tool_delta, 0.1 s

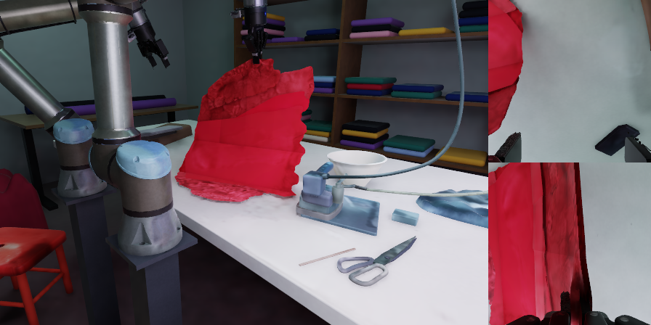R 47 -26 1187, 7 98 21, 51 -21 83, 10. L -333 -3 1333, 31 88 35, -73 -1 68, 88. Camera 411, 0 29 96, 100 0 0

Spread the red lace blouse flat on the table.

R500507514500500500491
